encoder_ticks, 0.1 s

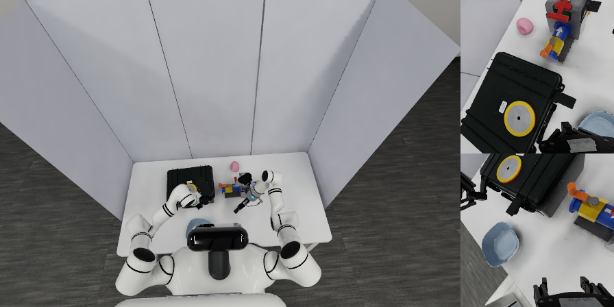R joints 50 119 -65 -45 33 91 -37, 355 -94 126, -9 42 -90, 64 -67 -38, 61. L joints -45 -107 115 96 -28 -95 3, 377 132 184, 33 -1 -94, -79 -55 -27, 0. Camera -125 -44 1376, 56 -1 -83, -4 -100 -2
2612,3397,1307,1532,2422,3089,1626,61,1538,831,3360,3142,1724,962,2083,0

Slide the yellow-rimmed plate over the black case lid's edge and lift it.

2612,3397,1307,1532,2422,3089,1626,61,1505,847,3367,3011,1719,1079,2215,0
